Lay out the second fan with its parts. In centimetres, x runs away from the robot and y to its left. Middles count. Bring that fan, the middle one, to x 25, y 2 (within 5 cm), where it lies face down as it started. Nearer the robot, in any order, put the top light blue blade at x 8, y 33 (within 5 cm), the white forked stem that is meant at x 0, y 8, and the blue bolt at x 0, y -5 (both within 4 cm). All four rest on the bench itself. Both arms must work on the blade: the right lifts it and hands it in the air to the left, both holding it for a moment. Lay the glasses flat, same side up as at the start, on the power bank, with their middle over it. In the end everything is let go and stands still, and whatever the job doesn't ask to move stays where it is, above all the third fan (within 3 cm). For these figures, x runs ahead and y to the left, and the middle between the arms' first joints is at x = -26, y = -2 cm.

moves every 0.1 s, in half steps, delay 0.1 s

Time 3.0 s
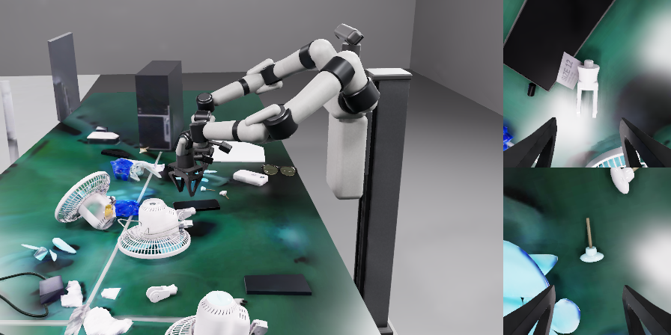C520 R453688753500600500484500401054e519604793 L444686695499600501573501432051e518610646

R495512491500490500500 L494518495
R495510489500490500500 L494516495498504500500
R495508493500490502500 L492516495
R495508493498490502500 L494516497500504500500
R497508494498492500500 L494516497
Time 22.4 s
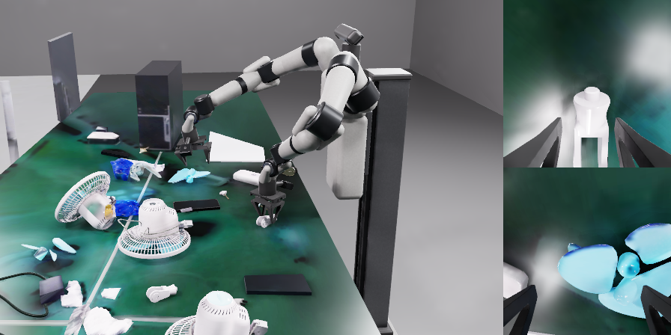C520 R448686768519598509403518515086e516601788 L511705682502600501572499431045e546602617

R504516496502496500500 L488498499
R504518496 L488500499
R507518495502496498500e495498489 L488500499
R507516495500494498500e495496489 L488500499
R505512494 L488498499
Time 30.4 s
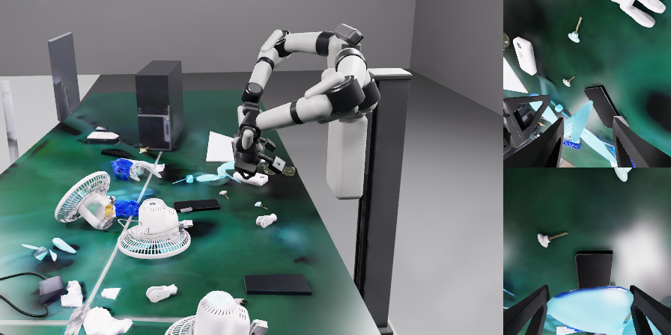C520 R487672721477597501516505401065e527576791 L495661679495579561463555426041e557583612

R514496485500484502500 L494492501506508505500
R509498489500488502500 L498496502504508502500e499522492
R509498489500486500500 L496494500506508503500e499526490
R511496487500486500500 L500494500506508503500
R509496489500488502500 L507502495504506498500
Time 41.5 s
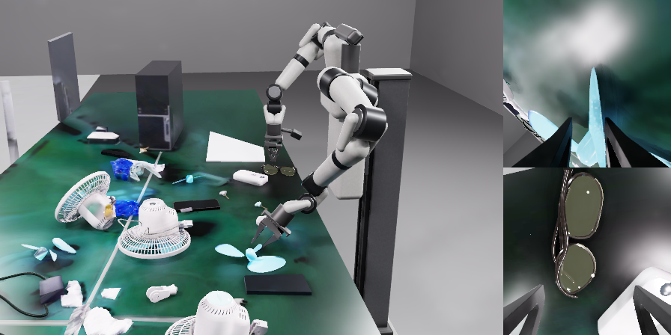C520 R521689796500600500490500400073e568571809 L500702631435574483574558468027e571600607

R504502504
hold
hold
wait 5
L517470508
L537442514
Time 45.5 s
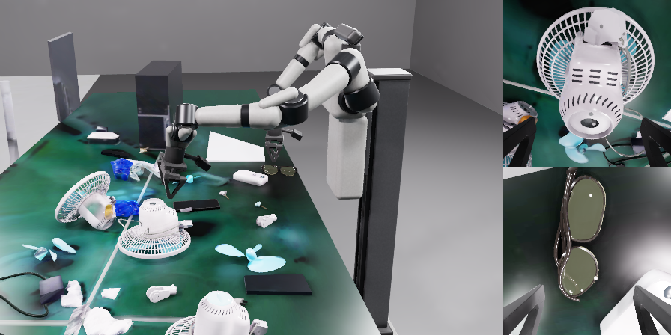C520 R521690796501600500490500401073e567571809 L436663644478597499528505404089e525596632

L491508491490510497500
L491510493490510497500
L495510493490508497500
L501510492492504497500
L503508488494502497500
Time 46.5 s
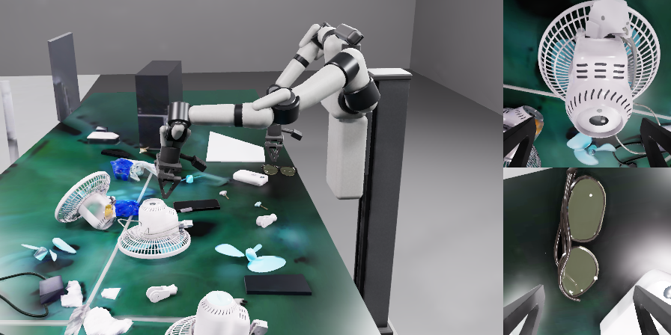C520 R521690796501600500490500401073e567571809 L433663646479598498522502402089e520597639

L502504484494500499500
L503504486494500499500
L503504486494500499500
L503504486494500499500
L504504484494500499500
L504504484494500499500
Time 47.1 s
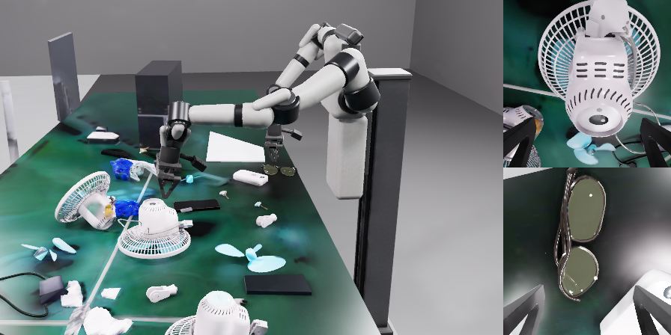C520 R521690796501600500490500401073e567571809 L433663646479598498522502403089e520597639

L504504484494500497500
L503504486494500497500
L503504486492502499500
L501504488492502499500
L501502486492502499500
L504504482492500499500
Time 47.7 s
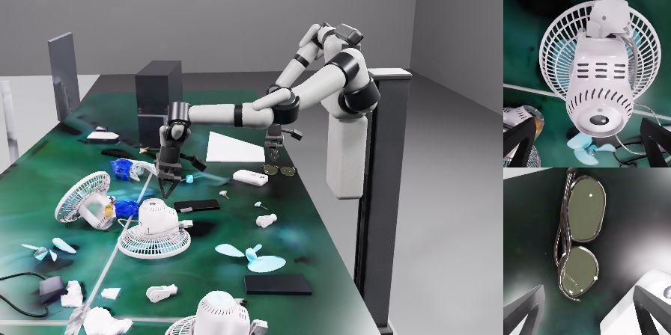C520 R521690796501600500490500401073e567571809 L433663646479598498522503403089e520597639

L504504484492502499500
L501502486492502499500
L501502486494500499500
L504502484492500499500
L504502484492500499500
L504502484494502499500
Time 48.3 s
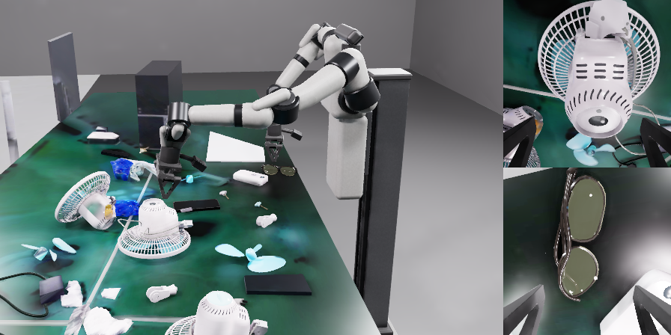C520 R521690796501600500490500401073e567571809 L433664646480598498522502403089e520597639

L501500486
L501500486494500499500
L502504484492500499500
L502502484492500499500
R500504502 L504506482492500499500
R500506504500502500500 L504510480492500499500
R500508504 L504512480492500499500
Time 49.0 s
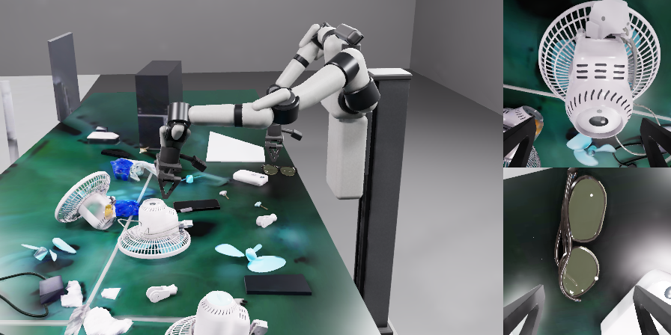C520 R521690797501600500489500401073e567571809 L433664646479598498522503403089e520597639

R498506500 L506514480492500499500
R498508498498502500500 L506514478490500499500
R498508500 L506514477492498499500
R498508500498504500500 L504514478492498499500
R498506500 L506514480492500499500
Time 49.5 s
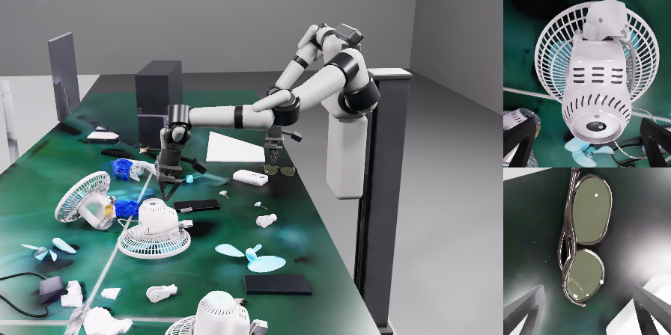C520 R522692798501600500487500401073e566572809 L433666645479598497523502403089e520598638

R498506500 L506514482492500499500
R498506500 L506514480492500499500
R498508500500502500500 L506514478492498499500
R496506500 L506514478492498499500
R498506502 L506514480494500499500
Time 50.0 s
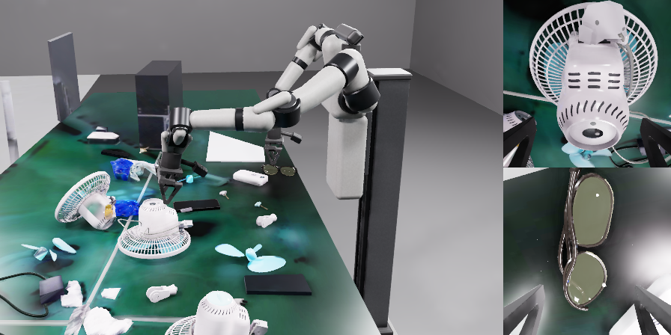C520 R522694798501600500486500401073e565573809 L434668644479598495524500403089e521599637

R498508502 L506514482494500499500
R496508502500502500500 L506516484494500499500
R496506498 L504512482494500499500
R496506500 L504514482494500499500
R496506502500502502500 L504514482492500499500
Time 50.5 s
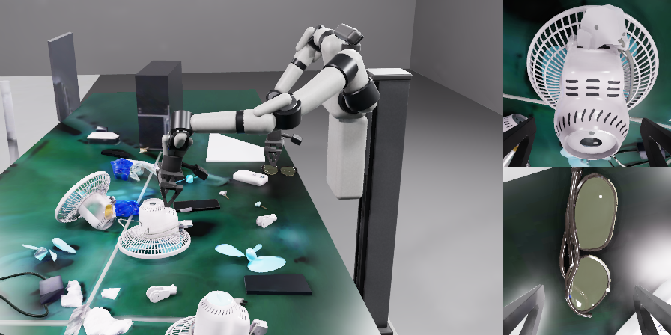C520 R522695799502600500484500401073e563573809 L434670644479598496524501403089e521600637

R496508502 L504518482492500499500
R496506500498502500500 L502514482492502499500
R498506498 L502514482492502499500
R496506498 L502514484492500499500
R496508498 L503516486492502499500
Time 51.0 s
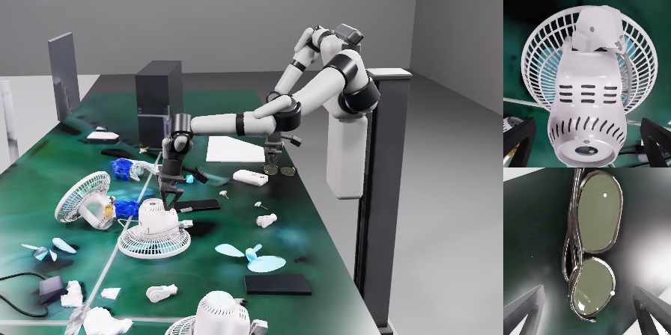C520 R522697800501600500483500401073e562574809 L434672643479598495524501403089e521601637

R496508498 L504516484492502499500
R496506498 L504516484492502499500
R496506498 L501514486494500499500
R496508498 L499514486494500501500
R496506496 L499514488492502501500
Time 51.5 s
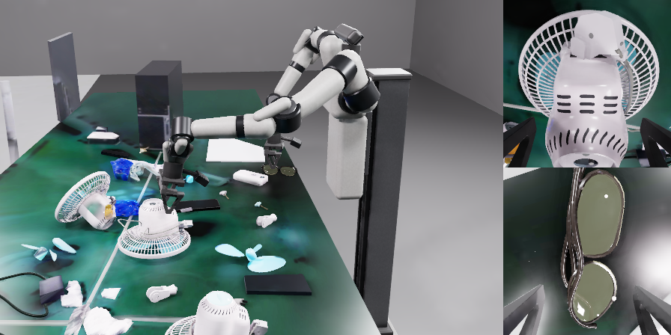C520 R522699800502600500483500402073e561575810 L435675643480598496524501403089e521602637

R496506496 L502516484492502499500
R496508498 L502514484492502499500
R496510498 L503516486494500499500
R496506498 L503514486492500499500
R496506498 L503514486492502499500
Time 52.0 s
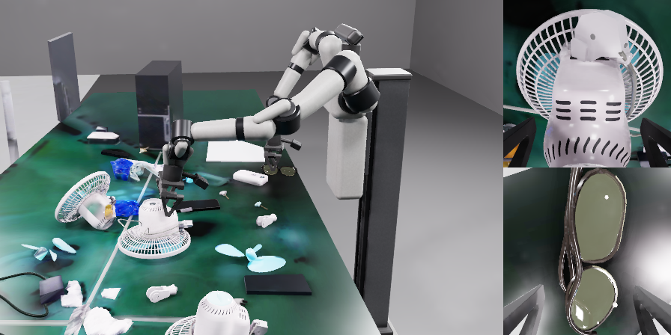C520 R522701800502600500483500402073e559576810 L434677643479598495525501403089e521604637

R494506497 L502514484492502499500
R496508498 L501516486494502499500
R496506498 L503514488494502499500
R496506498 L504514484492502499500
R494508497 L504516482492502499500
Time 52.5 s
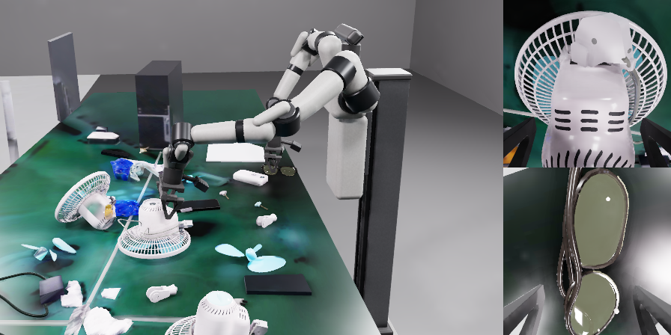C520 R522703800502600500482500402073e558577810 L434679643479598496524501403089e521605637

R494508497 L504518484492500499500
R494506497 L501514488494500499500
R496506498 L501508486492502499500
R496506498 L501506486492502499500
R496506498 L501504486492502499500
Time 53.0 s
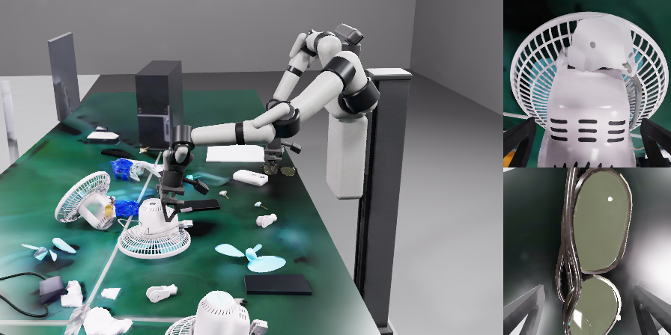C520 R522704800502600500482500402073e556578810 L434681643479598495524500403089e521606638

R494506497 L501504486494502499500
R494506497 L502504484494500499500
R494506497 L504504484492500499500
R496506496 L504506484492502499500
R496506498 L503504486492502499500
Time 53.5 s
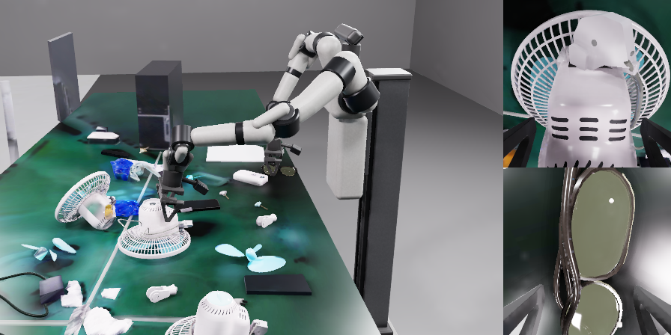C520 R522706800502600500482500402073e555579810 L434681643479598495524501403089e520606638

R500500500 L500500500500500500500
L500500500
R500498500 L502502496
L502502496
R498498498500500500495 L502504496
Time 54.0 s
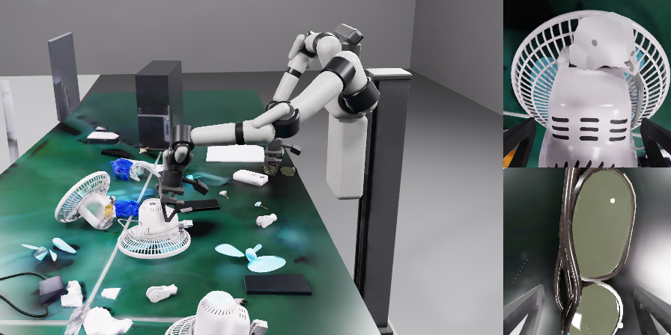C520 R522706800502600500483500402073e555579810 L434681643479598495524501403089e520606638

R498498498500500500495 L502502496
R498498498500500500492 L502502496498500500460
R498498498500500500492 L502502496498500500460
R498498498500500500492 L502502498498500500460
R498500498500500500492 L502502498498500500460
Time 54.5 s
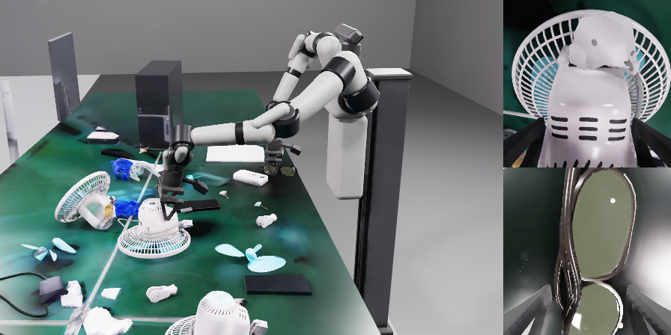C520 R522706800502600500483500402060e555579810 L434681643478598496525501403073e520606638

R498500498500500500492 L502502498498502500460
R498498498500500500492 L502502498498502500460
R498498498500500500492 L502502496
R498498500500500500492 L502502496
R498498500500500500492 L502502496
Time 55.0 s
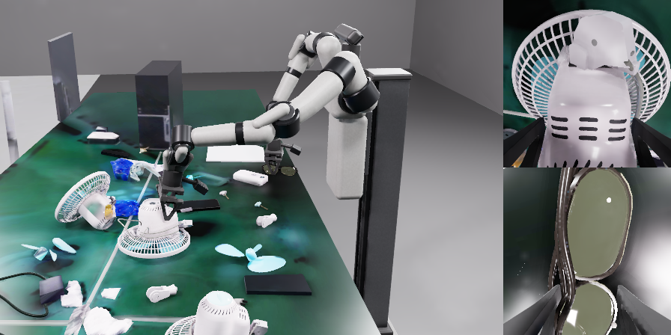C520 R522706800502600500483500402045e555579810 L434681643478598496525501403073e521606638

R498498498500500500492 L502502496
R498498498500500500495 L502502496
R498500498500500500495 L502502496
R498480498500500500506 L500480496
R498460498 L500460496
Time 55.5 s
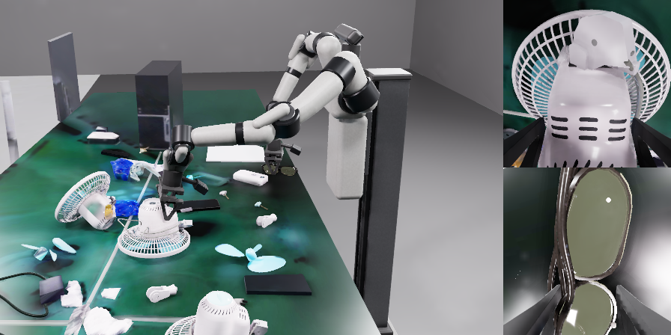C520 R522706800502600500483500402044e556578810 L434681644478598496524501403073e521606638

R496436500 L500434496
R498428500 L492408495
R498452500 L482416496499498506490
R498482500 L482444498499500506490
L490476499
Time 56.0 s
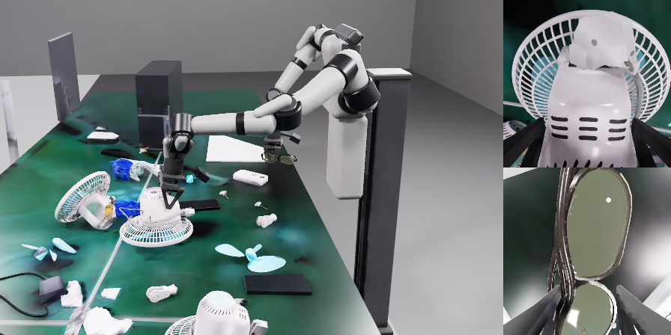C520 R521694801500600500482500402044e564573809 L435671643480598495524500403073e521600636

R502498496 L496488498
R500498496 L492484497
R502498496 L492482499
R502500496 L492482499
R502500496 L492482499
R502498496 L492482499
R502498496 L490482499
R502498496 L490482499
R502500496 L490482497
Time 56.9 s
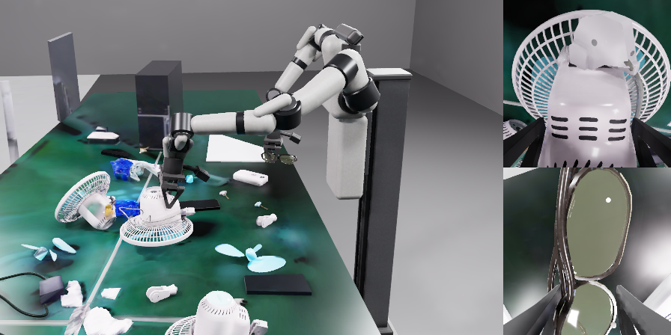C520 R521694801500600500482500402044e565573809 L436671643481598496524500403073e521600637

R502500496 L492482499
R502500496 L492484497
R500498496 L492484497
R502498496 L492482499
L490482497
R502500496 L490482499
L490482497
L492482497
L492484497
R483498486498508500500 L508484523
R464496474498516500500 L523484551
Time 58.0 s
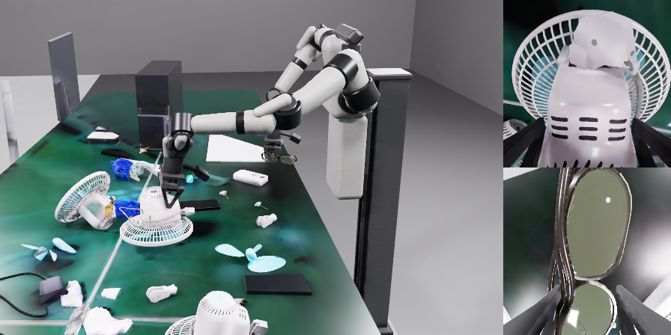C520 R521694801501600500481500402044e564573809 L436671644481598495524500403073e522600636

R464496478500512502500 L520480544
R464498478500512502500 L513474533499496506490
R462500476500518500500 L515470534497494508490
R466498481500512500500 L517476532
R462498480500512502500 L516476540
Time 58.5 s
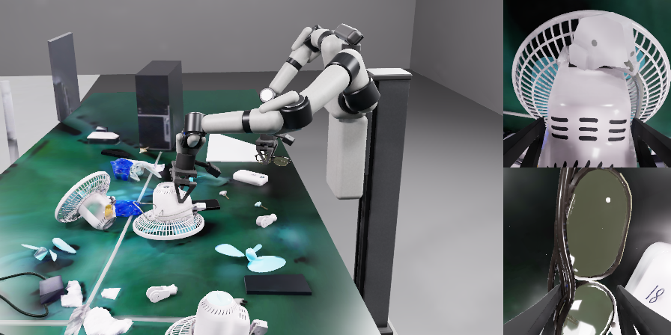C520 R513693793502600498469499405044e560574809 L444673657481598496523500403073e528598629

R460500480502518500500 L519474548
R465500485502514502500 L514476538
R462498478500512502500 L514478540
R462498476500518500500 L518476544
R466498481500514502500 L518478540
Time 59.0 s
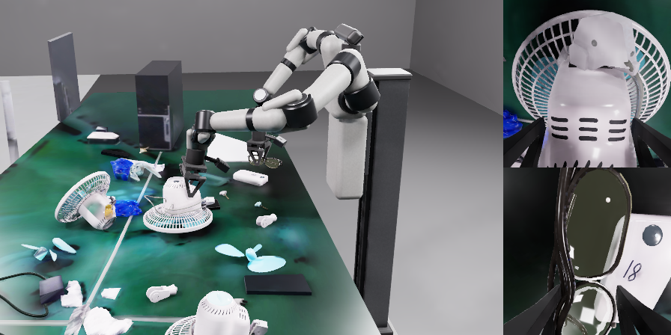C520 R505693789502600498456499410044e555575809 L450673667480598495524500403073e530597627

R464498478500512502500 L516480544
R464500480500518500500 L517480548
R467500485500514500500 L518480542
R472502483500512502500 L518486542
R475506487502514500500 L514488540
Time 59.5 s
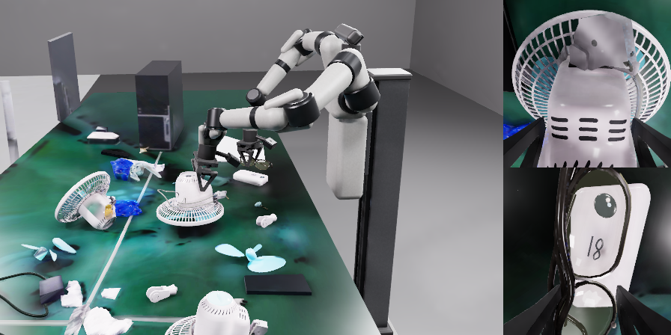C520 R497692784501600498446498416044e550577808 L458673679480598496523501403073e531596627

R479504490500510500500 L513488535
R481510492 L504502520
R486518497 L493512509
R488520495 L495518508
R490516495 L494520503
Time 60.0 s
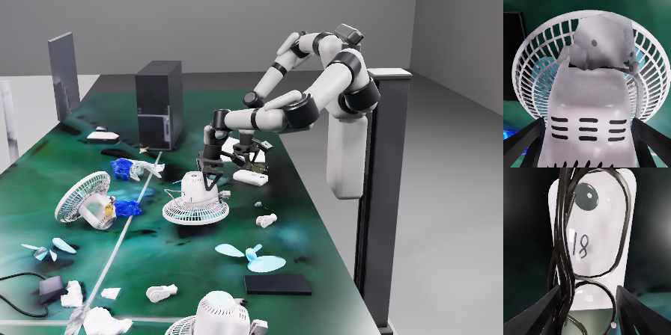C520 R494695782502600498441500419044e547579807 L462676685481598496524501403073e531597627

R490512499 L484510496497500506490
R492512501 L478504496497500508490
R492506499 L480498496497500508490
R492504499 L482498498497500506490
R492504501 L484498498497500506490
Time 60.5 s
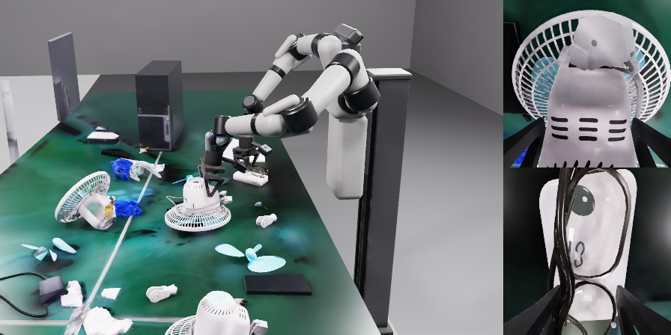C520 R494698781502600498441500419044e545581807 L462681686482598496524501403073e530600628

R492506501 L484500498497500506490
R492506501 L484502496497500506490
R492504501 L486506495497502506490
R492502501 L486506495
R492502501502500504517 L491504493498500504518
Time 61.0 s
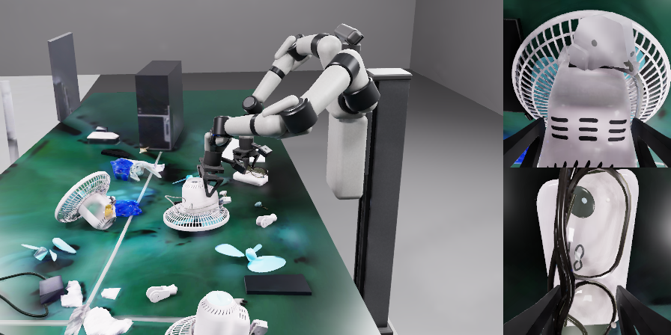C520 R494699781502600498441500419044e544582807 L461681686481598496524501403073e530601628

R492500501502500504517 L493504493498500504518
R494500499500500502512 L493504493498500504516
R494500499 L491502491
R496500500 L491502491
R496500498 L493502491
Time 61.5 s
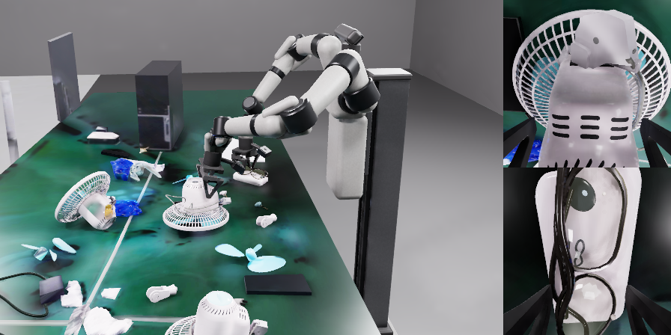C520 R493699782501600499441500420060e544582807 L461681687480598497524502403088e530601628

R496500498 L493502491
R496500498 L493502491
R496500498 L493502491
L493500491
L495500493
L496500498
L496500498
L496500496
L496500496
L496502496
L496500496
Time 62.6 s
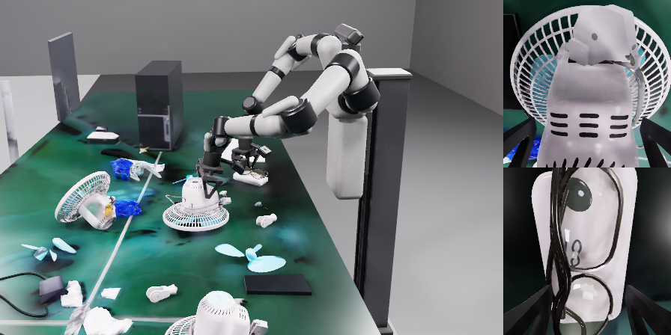C520 R493699781501600498441499419060e544582807 L460681686479598496524501403088e530601628

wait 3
R502496502 L502490498
R504492504 L504480498
R503472506 L508466501
R503454508 L510454501
R499440506 L512444501
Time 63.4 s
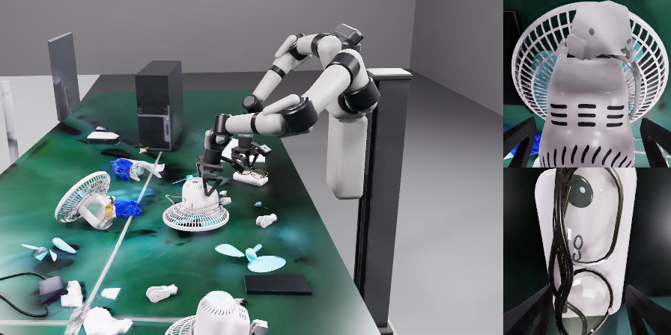C520 R493696782500600498441499419060e546580807 L460678686477597495523501403088e530599628

R501440506 L514438503
R502440504 L510424503
R502440504 L508416503
R500460502 L506442503
R500482502 L508476503
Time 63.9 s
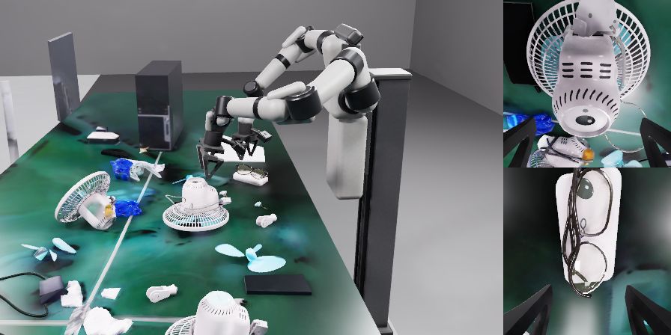C520 R493683783500600499441499419060e553574808 L460662686476597495524501403088e533591626

R504496502 L512498503501500494500
R506500501 L516504504501500492500
R506500501 L516502506503500492500
R506498501 L514502505503500494500
R506498501 L514502505503500494500
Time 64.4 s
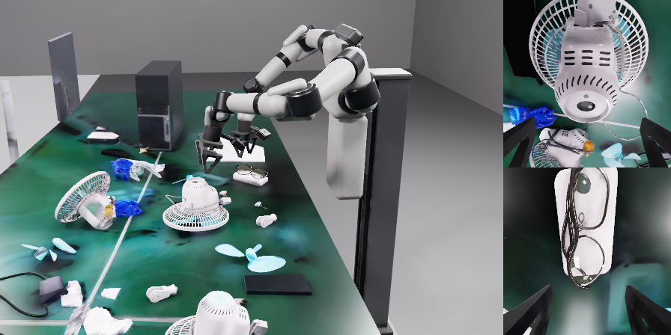C520 R492682783499600499441498419060e554573808 L460660686476597495524501403088e533589626

R506500501 L512502505
R506500503 L512502505
R504498502 L512502505
R504498502 L512502505
R506500503 L512502505
R506500503 L512502505
R504500502 L512502505
R506500503 L510502503
R506500501 L506502501
R504498502 L504502500
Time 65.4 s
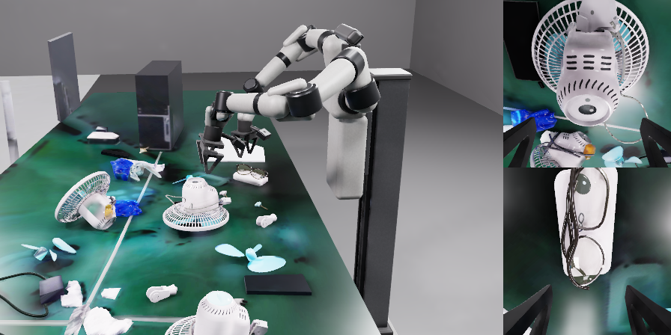C520 R492682783499600499441498419060e554573808 L461660686477597496524501403088e533589626

R504498502 L504500500
R506500503 L504500500
R506500503 L504502500
R504500502 L504500500
R504498502 L504500500
R506500503 L504500500
R506500503
R504500502
R504498502
R506500503
R506500503
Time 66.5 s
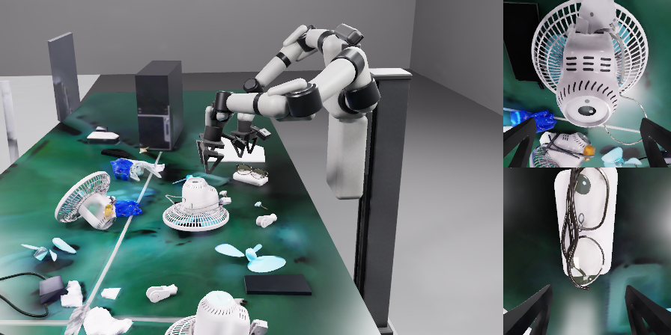C520 R492682783499600499441498419060e554573808 L461660686478597496524501403088e533589626

R504500502
R504498502
R506500503
R506500503
R504500502
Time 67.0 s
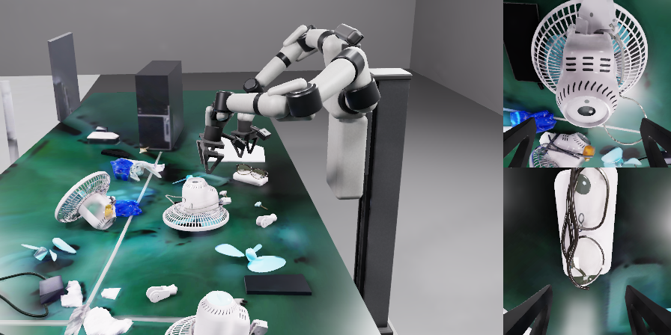C520 R492682783499600499441498419060e554573808 L461660686478597496524501403088e533589626

R504498502
R506500503
R506500503
R504500502
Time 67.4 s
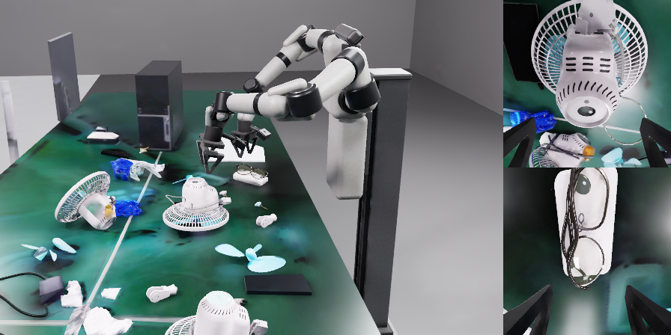C520 R492682783499600499441498419060e554573808 L461660686478597496524501403088e533589626

done
